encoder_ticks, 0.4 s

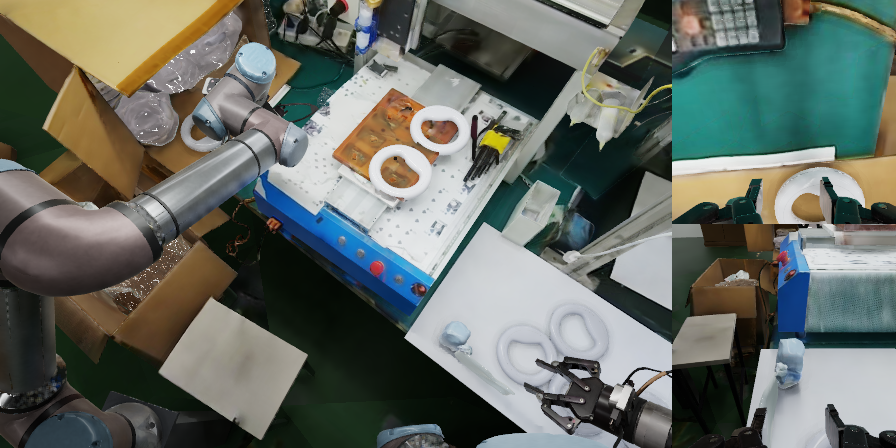R joints 21 -84 121 -83 -59 29, 351 -461 133, 26 74 -62, 94 -34 -1, 49. L joints 73 -53 76 -116 -67 -80, 769 324 122, 17 37 -91, -90 43 1, 49. Camera 186 -100 994, 39 11 -91, 28 -96 0
2287,1094,3421,1109,1381,2375,49,2881,1450,2913,723,1288,1139,49

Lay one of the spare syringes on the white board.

2287,1094,3421,1109,1381,2375,49,2874,1439,2915,733,1279,1130,49
